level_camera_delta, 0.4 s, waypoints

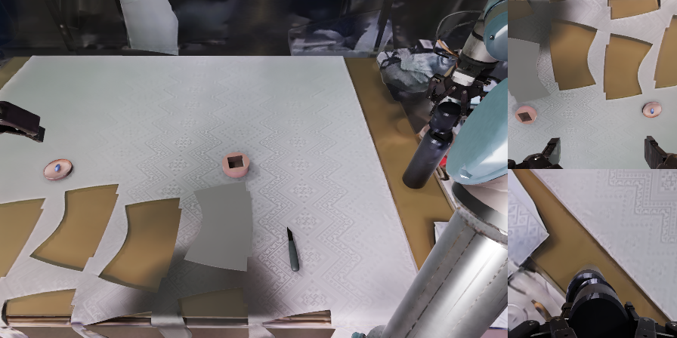R 494 513 628, 0 100 -1, -72 0 70, 57. L -391 337 369, 2 88 48, -100 0 2, 88. Camera 760, 0 75 66, 100 0 0

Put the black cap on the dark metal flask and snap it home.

R508496494500501500460
